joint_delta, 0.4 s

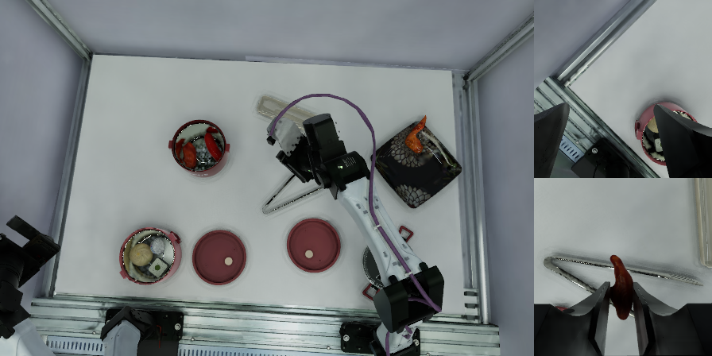R joints 25 118 103 -45 -20 -28, 422 -55 139, 28 51 -81, 86 -50 -2, 25. L joints 46 61 72 -62 0 0, 170 488 256, 44 46 -77, 72 -69 0, 90. Camera 197 -1 1009, 21 1 -98, 6 -100 0

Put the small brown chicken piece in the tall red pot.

R567556638549571591475 L500500500500500500501
